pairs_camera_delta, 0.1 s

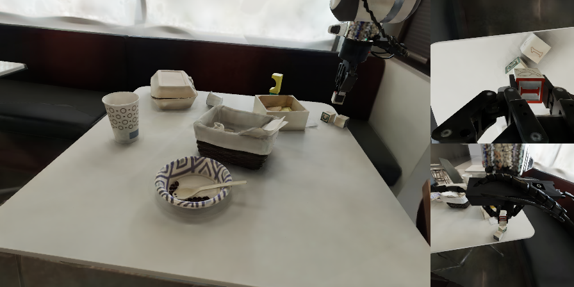R 388 -149 793, -7 84 54, -24 51 -83, 30. Camera 358, 5 -85 -52

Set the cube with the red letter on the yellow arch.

position x=-4 y=-58 z=-39 rotation rx=-1.5 ry=+3.2 rz=+1.2 grip=-30
